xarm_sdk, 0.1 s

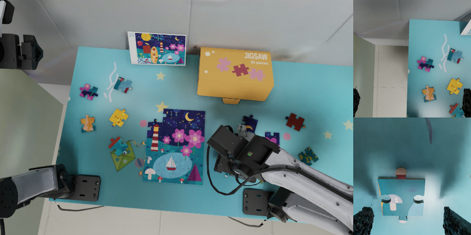R 94 -173 29, 0 1 -100, -22 -97 -1, 66. L 276 354 299, 45 -2 -89, 1 -100 3, 94. Camera 3 -17 854, 27 2 -96, 8 -100 0
right.set_servo_cartesian([94.0, -172.6, 28.8, -179.5, -0.1, -12.8])
right.set_gripper_position(600)
left.set_servo_cartesian([276.1, 353.7, 298.6, 177.9, -26.8, 1.8])
left.set_gripper_position(850)

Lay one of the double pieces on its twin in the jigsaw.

right.set_servo_cartesian([103.0, -162.6, 30.7, -176.7, -1.6, -12.9])
right.set_gripper_position(597)
